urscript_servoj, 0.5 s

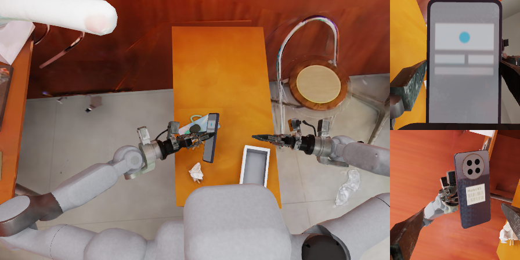R joints -140 -26 54 92 129 -8 -76, 390 -152 187, 17 98 7, 34 1 -94, 87. L joints 10 -25 53 -114 -115 7 15, 417 0 163, 37 -91 -20, -39 -35 86, 78. Camera -11 52 1273, 37 0 -93, -3 -100 -1
servoj([-2.4492, -0.4535, 0.9488, 1.5987, 2.2502, -0.1318, -1.3195]) # right
rq_move(2) # right
servoj([0.1788, -0.4336, 0.9329, -1.9928, -2.0134, 0.1250, 0.2643]) # left
rq_move(29) # left

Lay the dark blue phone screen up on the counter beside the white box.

servoj([-2.4786, -0.4010, 1.0075, 1.5613, 2.1972, -0.1826, -1.3345]) # right
rq_move(0) # right
servoj([-0.0327, -0.6210, 0.8930, -2.1125, -1.9987, 0.4356, -0.4122]) # left
rq_move(145) # left
